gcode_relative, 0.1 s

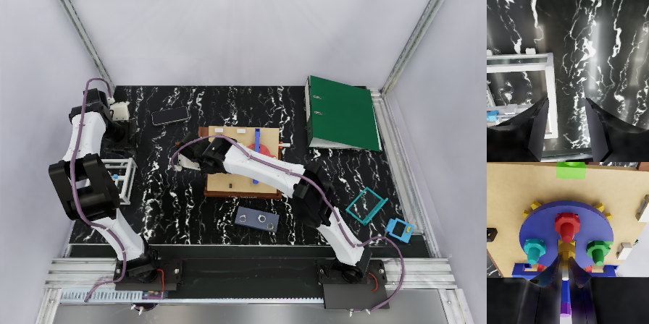R 324 67 150, 58 2 -82, 82 3 58, 6. L 361 398 132, 34 -8 -94, 1 -100 9, 42. Camera -178 10 968, 51 1 -86, 0 -100 -1

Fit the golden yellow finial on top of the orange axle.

T1 G91 G1 X0.0 Y0.0 Z0.0 A0.0 B0.0 C0.0 S0.0
T2 G91 G1 X-1.0 Y1.4 Z-2.3 A0.3 B0.3 C0.0 S43.1
